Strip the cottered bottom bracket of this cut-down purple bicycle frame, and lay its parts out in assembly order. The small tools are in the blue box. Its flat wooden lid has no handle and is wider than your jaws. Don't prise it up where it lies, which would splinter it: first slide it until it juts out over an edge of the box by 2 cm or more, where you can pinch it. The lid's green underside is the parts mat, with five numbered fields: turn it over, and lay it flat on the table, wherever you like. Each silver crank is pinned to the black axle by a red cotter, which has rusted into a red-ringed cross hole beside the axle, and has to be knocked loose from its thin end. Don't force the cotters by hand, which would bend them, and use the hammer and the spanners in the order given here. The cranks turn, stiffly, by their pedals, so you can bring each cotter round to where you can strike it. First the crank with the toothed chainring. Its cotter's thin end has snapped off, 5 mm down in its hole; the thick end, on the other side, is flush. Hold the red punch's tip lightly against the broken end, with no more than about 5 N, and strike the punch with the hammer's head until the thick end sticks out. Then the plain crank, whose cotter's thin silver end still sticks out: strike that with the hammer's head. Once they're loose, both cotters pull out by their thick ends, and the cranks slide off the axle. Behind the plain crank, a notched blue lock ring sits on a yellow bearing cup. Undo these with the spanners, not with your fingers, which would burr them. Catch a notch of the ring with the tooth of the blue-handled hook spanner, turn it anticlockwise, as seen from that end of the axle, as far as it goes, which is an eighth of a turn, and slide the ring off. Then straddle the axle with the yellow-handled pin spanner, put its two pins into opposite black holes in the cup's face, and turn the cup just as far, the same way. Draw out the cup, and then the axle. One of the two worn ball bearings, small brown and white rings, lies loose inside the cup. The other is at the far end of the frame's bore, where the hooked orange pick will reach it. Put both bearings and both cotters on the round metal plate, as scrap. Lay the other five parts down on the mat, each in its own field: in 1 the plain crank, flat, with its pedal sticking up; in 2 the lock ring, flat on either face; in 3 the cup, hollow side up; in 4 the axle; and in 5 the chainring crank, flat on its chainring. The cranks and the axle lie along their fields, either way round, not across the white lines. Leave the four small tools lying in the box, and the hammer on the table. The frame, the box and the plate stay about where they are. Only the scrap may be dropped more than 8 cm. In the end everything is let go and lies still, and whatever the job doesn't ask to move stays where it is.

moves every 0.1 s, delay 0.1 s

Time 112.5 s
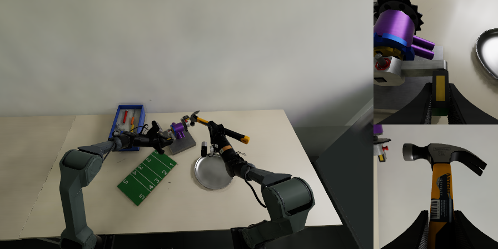C550 R521661389465508593499400508026 L478696388575558533546491412013

R459503515500491499490
R459503515500491499490
R462504514500492499490
R471504508499493499490
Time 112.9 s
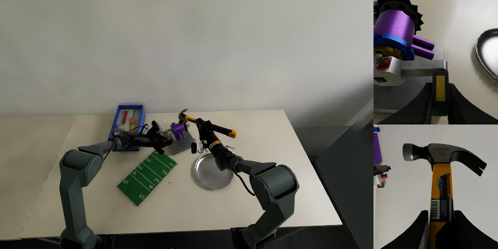C550 R510662394458507591498400507026 L478696388575558533546491412013

R475503506499494499490
R477502505499494499490
R478501505500495499490
R480500503500495499490
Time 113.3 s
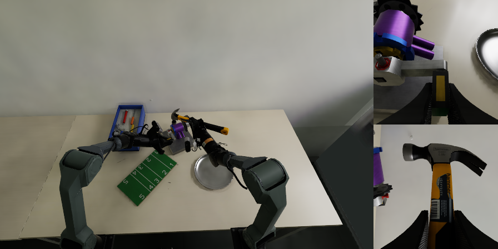C550 R501664397453508588498400508026 L478696388575558533546491412013

R483499502500496499490
R486498502500496499490
R488498501500497499490
R489498501500497499490
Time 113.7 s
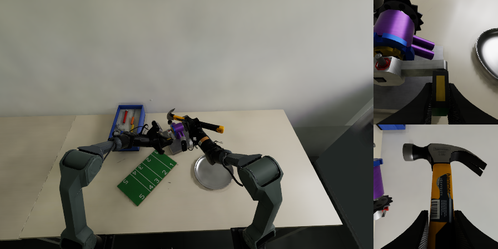C550 R498665398451509587497400508026 L478696388575558533546491412013

R488498501500497499490
R489497501500497499490
R492497499
R494496498
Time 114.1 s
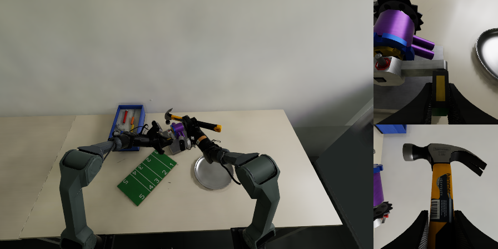C550 R495666399449509586497400509026 L478696388575558533546491412013

R496496497
R496496497
R496496497
R496496497
R497495498
R499495499
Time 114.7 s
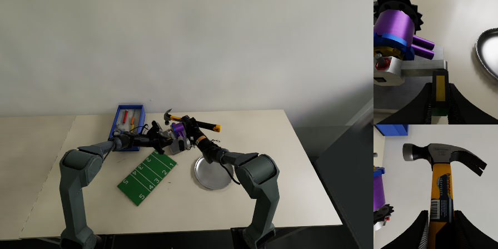C550 R494666399448510585496400509026 L478696388575558533546491412013

R500495499
R500495499
R501497500
hold
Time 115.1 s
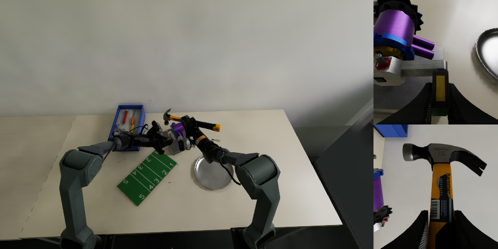C550 R494665399448510585496400509026 L478696388575558533546491411013

hold
hold
R502530501494501496490
R505560501487501493490
R504556500488501493490
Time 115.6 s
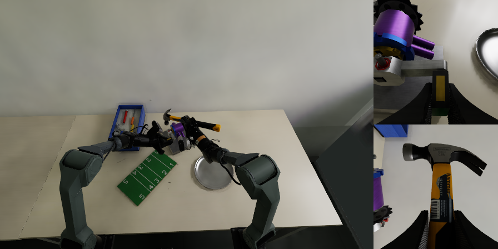C550 R494667399448511585495401510026 L478696388575558533546491411013

R504542499491501495490
R503492499501501500490
R502456501509501504490
R502460501508500504490
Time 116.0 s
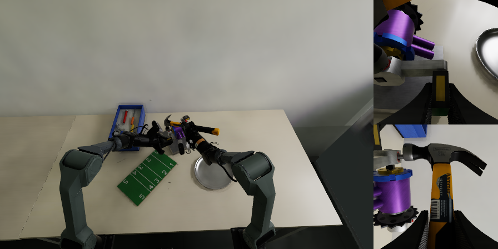C550 R494674399448517584492401515026 L478696388575558533546491411013

R502471502506500503490
R502489502503501501490
R502501501
R502504501
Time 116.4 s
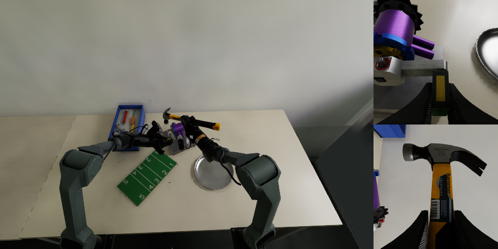C550 R493664399448509585496400508026 L478696388575558533546491411013

R502504501
R502503501
R502503501
R501503500
R501503500
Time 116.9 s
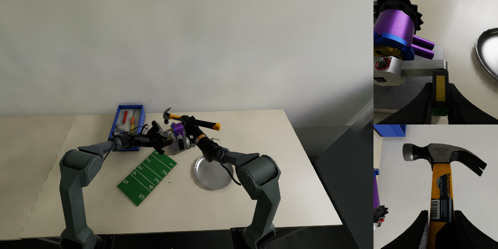C550 R494664399448510585495400508026 L478696388575558533546491411013

R501502500
hold
hold
hold
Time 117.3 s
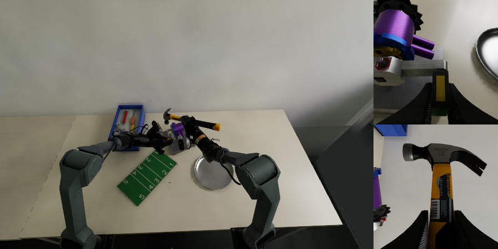C550 R494665399448510585495400509026 L478696388575558533546491411013

hold
R501530498494500497490
R502560497488500494490
R502554497489500494490
R502536498492500496490
R500483501502500501490
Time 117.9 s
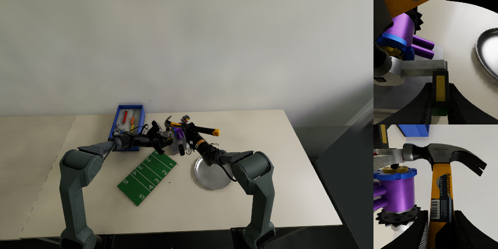C550 R494677398449518584492402516026 L478696388575558533546491411013

R499449502509500504490
R500453502508500504490
R499463502507500503490
R499481502504500502490
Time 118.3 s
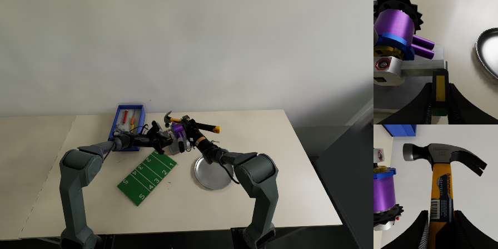C550 R494668399448512585495401511026 L478696388575558533546491411013

R500495501
R500497501
R500497501
R500497501
R500497501
R510498512497504502490
R521499522494509504490
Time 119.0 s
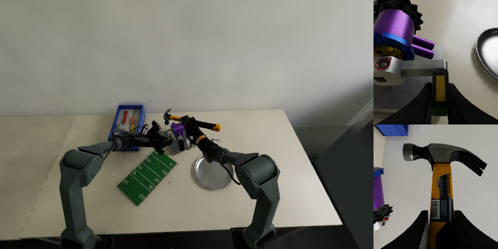C550 R494665400449510585496401509026 L478696388575558533546491411013

R526501526493511505490
R531505529491513507490
R532508530489513507490
R527508526490511506490
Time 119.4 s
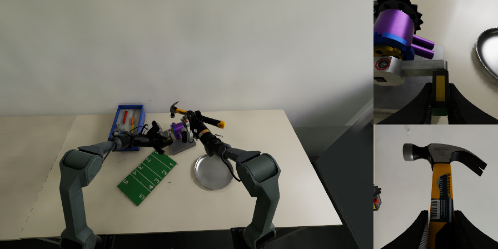C550 R504664409460513591503401516026 L478696388575558533546491411013

R528509526489511507490
R529511526488512508490
R524511521489510507490
R526514520488510508490
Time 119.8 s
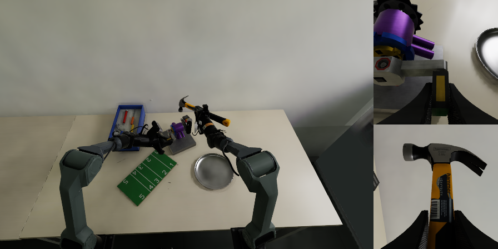C550 R512666417470519594513404524026 L478696388575558533546491411013

R529516521487510509490
R522514516490507507490
R524516516489508509490
R526519517487509511490
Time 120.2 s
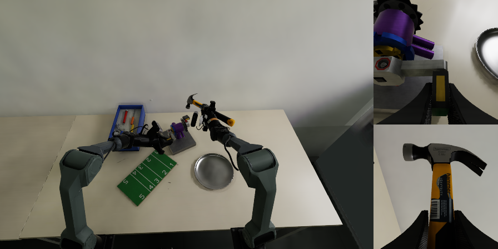C550 R521670424479528594524408532026 L478696388575558533546491411013

R517515513489506509490
R520519512488506510490
R522523513486507512490
R523527514484508514490
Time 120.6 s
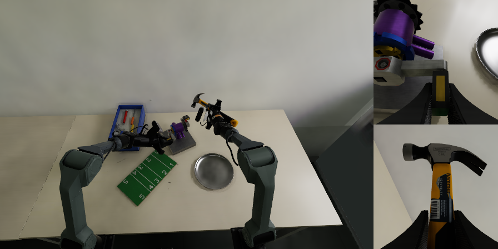C550 R529675430485538591538417541026 L478696388575558533546491411013

R525530513483508516490
R523532510483507517490
R520532508484505518490
R517532506484504519490
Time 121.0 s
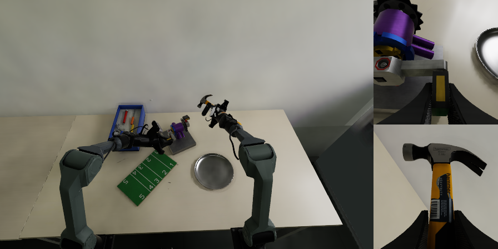C550 R539685435487550585556433548026 L478696388575558533546491411013

R514532505485503519490
R510530503485502520490
R507530501485501520490
R505529500486500522490
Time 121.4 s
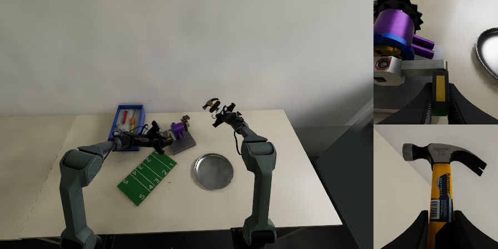C550 R546693438484558580570449551026 L478696388575558533546491411013

R504529499486500524490
R503527498487499524490
R501525497488499525490
R500523496488498526490
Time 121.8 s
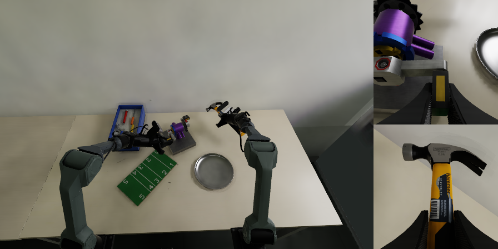C550 R552704440474563573582475551026 L478696388575558533546491411013

R498522495489498527490
R492523494491497520490
R487523493494496514490
R483520493496495509490
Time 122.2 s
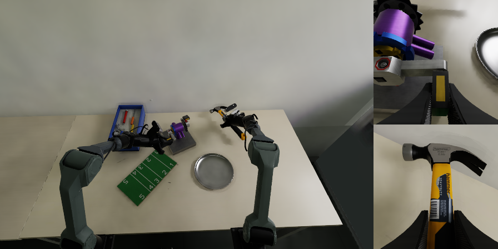C550 R558711441467563570587492548026 L478696388575558533546491411013

R479511493497493507490
R479508493498493507490
R480506494498493507490
R480505494499494507490
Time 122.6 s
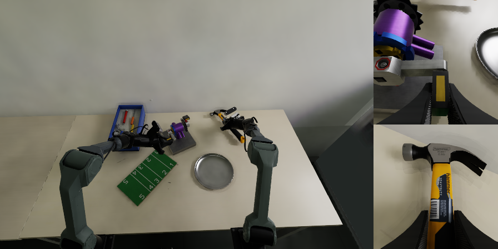C550 R557717441466564569587494549026 L478696388575558533546491411013

R481506494498494507490
R481504493498494506490
R481504493498494506490
R481505494498494506490
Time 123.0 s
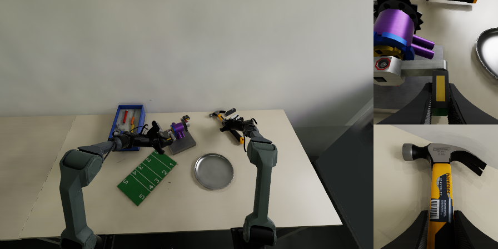C550 R557720441466564569587494549026 L478696388575558533546491411013

R481505494498494507490
R481503493498495507490
R481501493498494507490
R481501493498494507490
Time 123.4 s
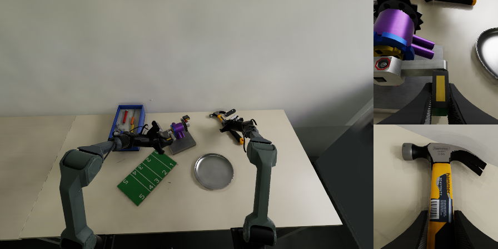C550 R557721441466563569587494549026 L478696388575558533546491411013

R480500492498494507490
R481500492498494506490
R481500492498494506490
R483500493498495506490
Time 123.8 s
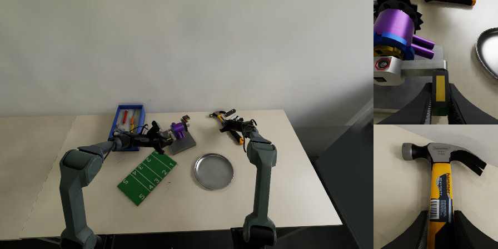C550 R557721441465563570587494549026 L478696388575558533546491411013

R483500493498495505490
R486500494498496505490
R490500495498497503490
R493500497499498502490
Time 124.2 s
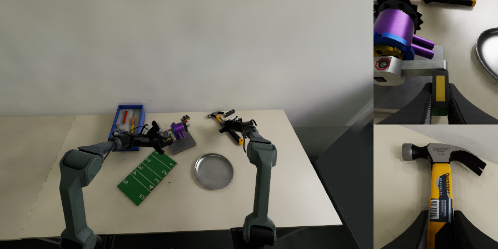C550 R554721440460562567585498552026 L478696388575558533546491411013

R496500499
hold
hold
hold
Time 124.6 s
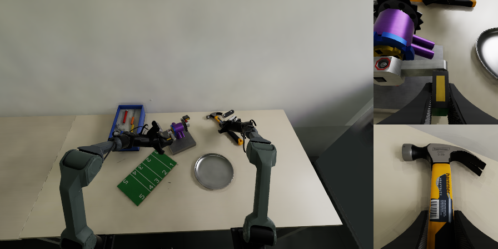C550 R553721439459563567585499553026 L478696388575558533546491411013

R501499501500501500524
R501499501500501500524
R501499501500501500519
R502514496
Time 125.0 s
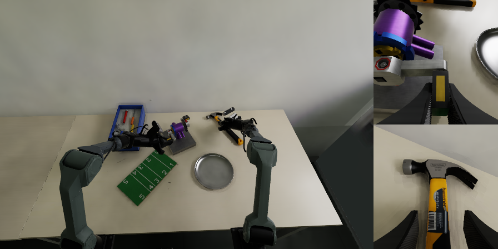C550 R553714442459559570585497552048 L478696388575558533546491411013

R502525492495500499500
R502524492495500499500
R502520494496500499500
R502512496
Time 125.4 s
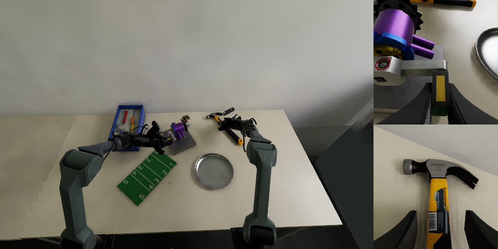C550 R552718441459560568585499552049 L478696388575558533546491411013

R503505498
R503501500
R503499501
R502499501
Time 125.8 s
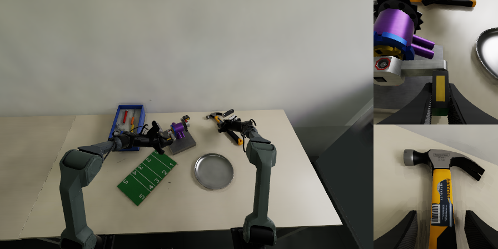C550 R552720440459562567585499553049 L478696388575558533546491411013

R501499501
hold
R501498501
hold
hold
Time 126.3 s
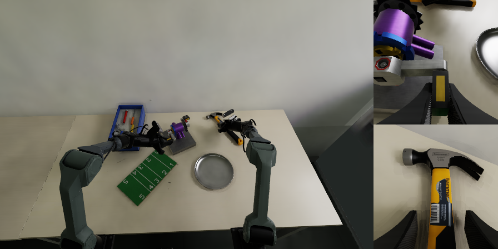C550 R553720440459562567585499553049 L478696388575558533546491411013

hold
R502490495
R505482490500499500500
R506477486
R507474485499499500500
R490476485
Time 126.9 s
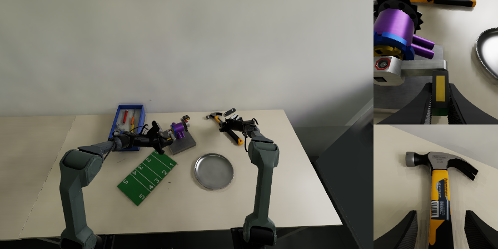C550 R555714437460562567585498552049 L478696388575558533546491411013

R474479485498497501500
R462480485498497501500
R456480486498496501500
R457480486498497501500
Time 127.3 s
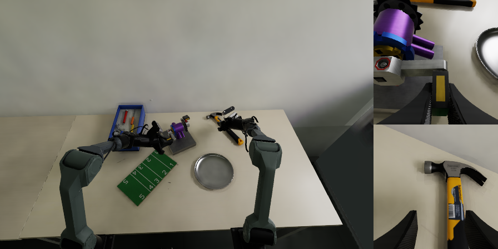C550 R546707432458563565584500555049 L478696388575558533546491411013

R463481487
R464481487498499500500
R464481486498498500500
R464481487
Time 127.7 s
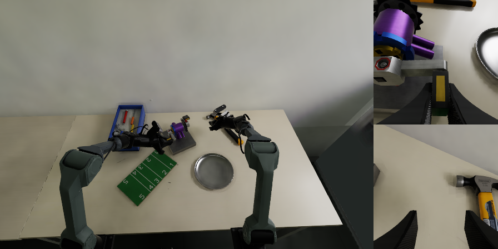C550 R535702428456564563583502556049 L478696388575558533546491411013

R464481486498498500500
R463481486
R465481487498498500500
R464481487
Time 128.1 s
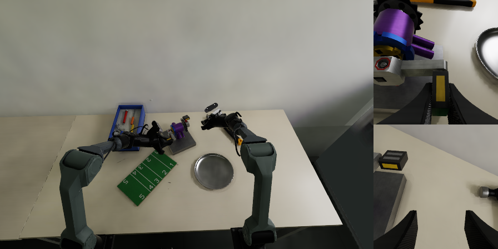C550 R523695424455566560581503558049 L478696388575558533546491411013

R464481487499498501500
R466480488
R476485492
R481487493500499500500
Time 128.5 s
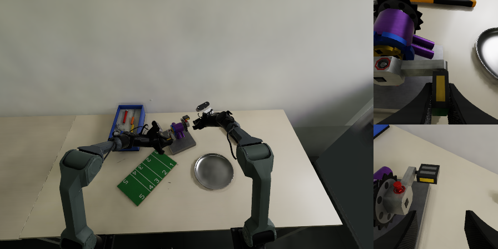C550 R512690419453566558580505559049 L478696388575558533546491411013

R483488495
R483488495
R484487496500499500500
R486488497
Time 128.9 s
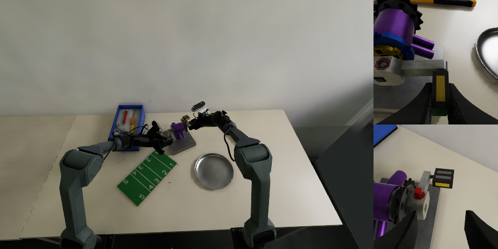C550 R507688417453567557580505560049 L478696388575558533546491411013

R489489497
R489490496
R489491496
R489491496
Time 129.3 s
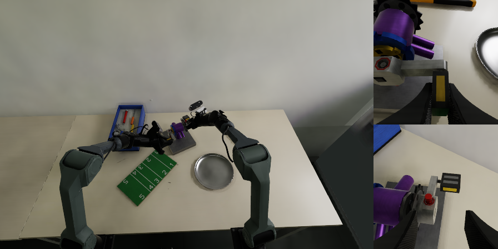C550 R504686416453568557580506559049 L478696388575558533546491411013

R490491497500498500500
R493492498
R495493499
R496495499
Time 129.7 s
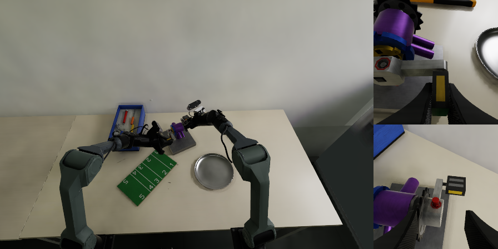C550 R502685415453568557580506560049 L478696388575558533546491411013

R496495499
R496496499
R496496498
R497497499
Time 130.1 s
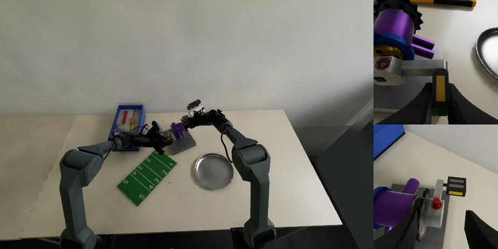C550 R502684415453568556580506560049 L478696388575558533546491411013

R498497499
R499498500
hold
hold
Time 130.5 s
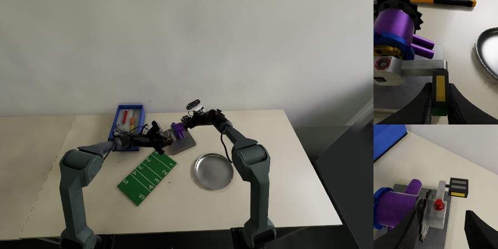C550 R501684415452568556579506561049 L478696388575558533546491411013

hold
R500500500500500500468
R500500500500500500468
R500500500500500500482
hold
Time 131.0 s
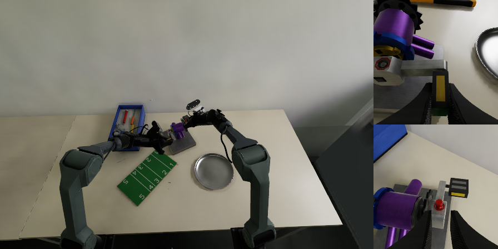C550 R501684415452568556579506561018 L478696388575558533546491411013

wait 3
R496507504501501501500
R493513507
R493516509
R493517511
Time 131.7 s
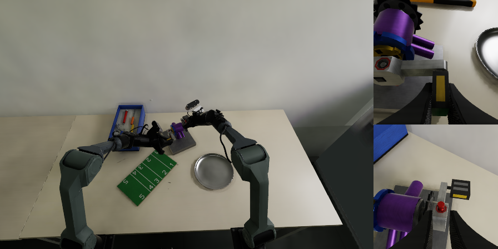C550 R500686416452567556579506561017 L478696388575558533546491411013

R495515511
R496511510
R497509508
R497508508
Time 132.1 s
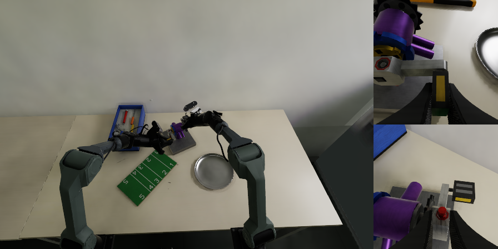C550 R498689418452567556579506561017 L478696388575558533546491411013

R497509508
R497508507
R498508506
R498508506
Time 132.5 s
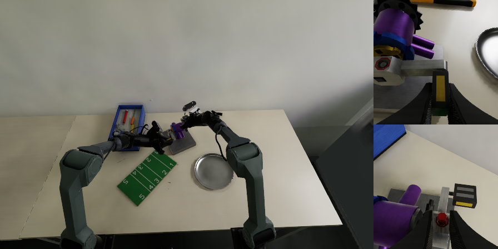C550 R497690420452567557579505561017 L478696388575558533546491411013

R498507504
R499507503
R499506502
R499506502
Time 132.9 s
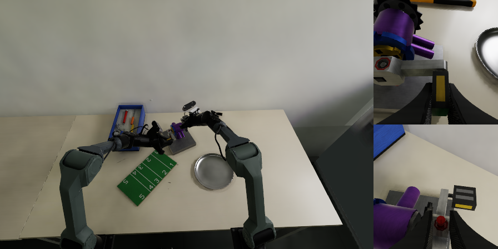C550 R497690420452567557579505561017 L478696388575558533546491411013

R499506502
R499506502
R499505501
R499503500
hold
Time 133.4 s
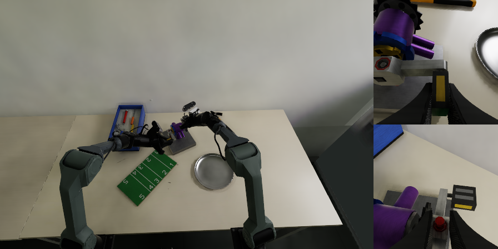C550 R497692421452567557580505560017 L478696388575558533546491411013

R500501499500500501484
R500501499500500501484
R501501500500501501493
R501501500500501500493
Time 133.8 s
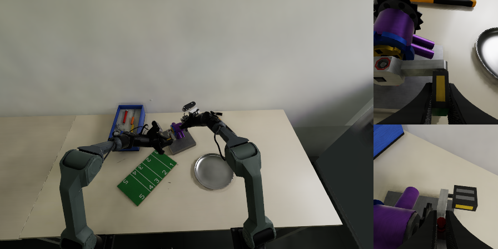C550 R496692421452566557580506560009 L478696388575558533546491411013

R501501500500500500493
hold
hold
hold
hold
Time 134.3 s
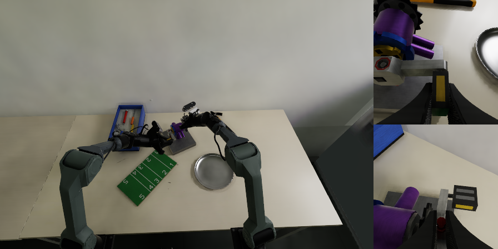C550 R496692421452566557580506560009 L478696388575558533546491411013

R500495501502500501493
R499491501504500502493
R499486503503500501493
R498481504
R497476505
